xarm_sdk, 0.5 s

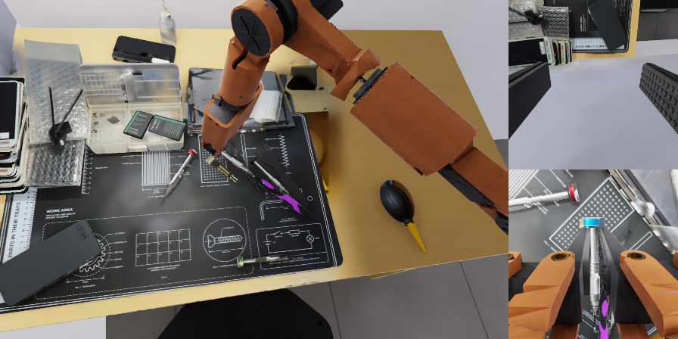R 487 44 65, 15 6 -99, 73 -68 7, 7. L 382 391 339, -3 -1 -100, -100 2 3, 73. Camera 200 88 608, 40 -17 -90, -13 -98 13
right.set_servo_cartesian([487.1, 43.8, 65.3, 175.9, -8.4, 47.5])
right.set_gripper_position(79)
left.set_servo_cartesian([382.3, 391.1, 339.4, 178.3, -0.7, -91.2])
left.set_gripper_position(850)

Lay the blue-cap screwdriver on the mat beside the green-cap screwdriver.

right.set_servo_cartesian([366.4, 16.1, 63.8, 176.4, -8.4, 79.5])
right.set_gripper_position(12)
left.set_servo_cartesian([382.4, 391.1, 339.5, 178.3, -0.8, -91.2])
